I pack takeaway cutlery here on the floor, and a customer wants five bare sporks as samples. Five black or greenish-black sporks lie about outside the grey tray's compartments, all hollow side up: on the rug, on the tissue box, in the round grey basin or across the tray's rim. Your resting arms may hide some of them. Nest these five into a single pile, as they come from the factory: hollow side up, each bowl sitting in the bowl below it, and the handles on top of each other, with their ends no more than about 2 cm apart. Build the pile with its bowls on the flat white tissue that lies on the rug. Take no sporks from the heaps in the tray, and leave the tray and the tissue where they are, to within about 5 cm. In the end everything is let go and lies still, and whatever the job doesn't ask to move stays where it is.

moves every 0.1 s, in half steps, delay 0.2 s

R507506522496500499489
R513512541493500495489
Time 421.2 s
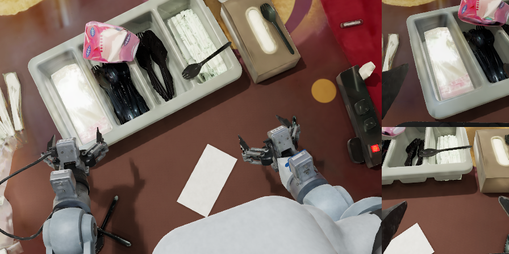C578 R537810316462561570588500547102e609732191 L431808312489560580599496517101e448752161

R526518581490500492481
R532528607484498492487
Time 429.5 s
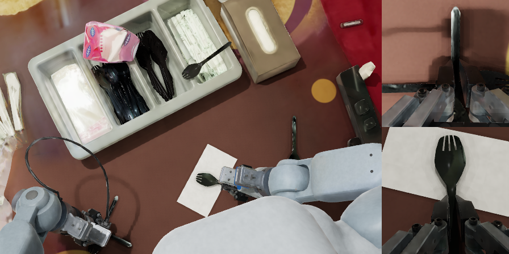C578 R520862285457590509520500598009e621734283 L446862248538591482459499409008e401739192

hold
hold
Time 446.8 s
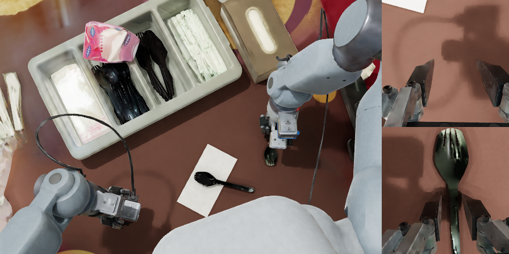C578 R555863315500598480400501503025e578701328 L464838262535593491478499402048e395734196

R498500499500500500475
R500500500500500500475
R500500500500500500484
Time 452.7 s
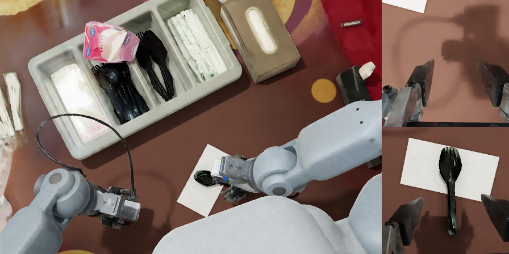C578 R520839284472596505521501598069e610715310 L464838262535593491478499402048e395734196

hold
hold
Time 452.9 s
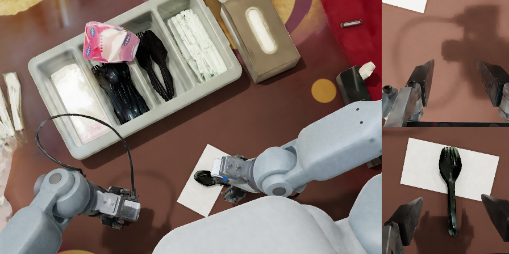C578 R520839284473596505521501598070e610715310 L464838262535593491478499402048e395734196

hold
hold
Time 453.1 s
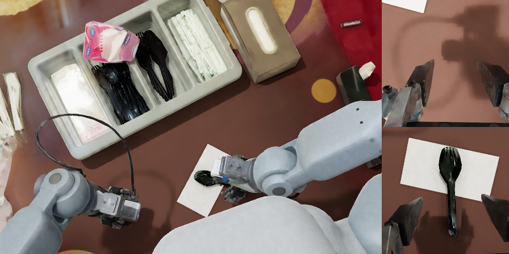C578 R520839285472596506521501598070e610715310 L464838262535593491478499402048e395734196

hold
hold
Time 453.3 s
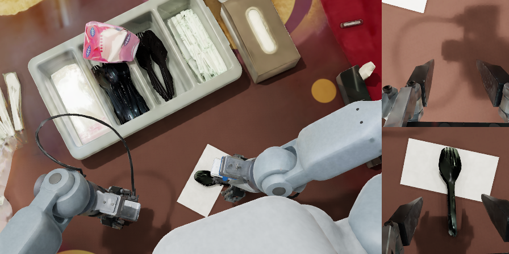C578 R520839285472596506521501598070e610715310 L464838262535593491478499402048e395734196

hold
hold
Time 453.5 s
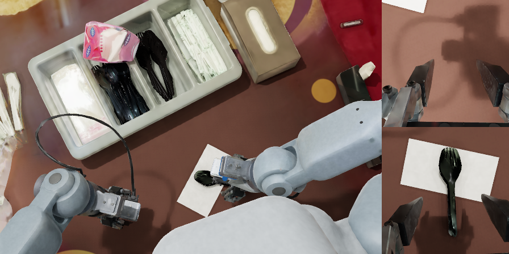C578 R520839285472596506521501598070e610715310 L464838262535593491478499402048e395734196

hold
hold
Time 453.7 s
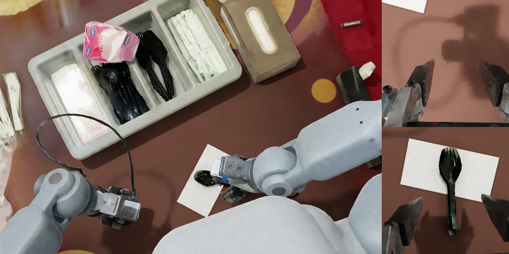C578 R520839285472596506521501598070e610715310 L464838262535593491478499402048e395734196

hold
hold
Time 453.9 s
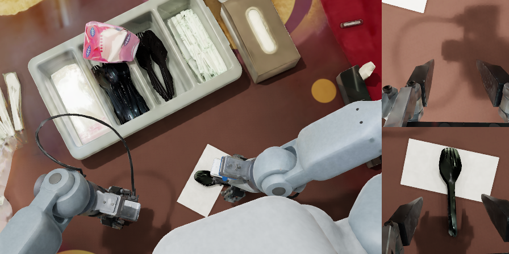C578 R520839285472596506521501598070e610715310 L464838262535593491478499402048e395734196

done
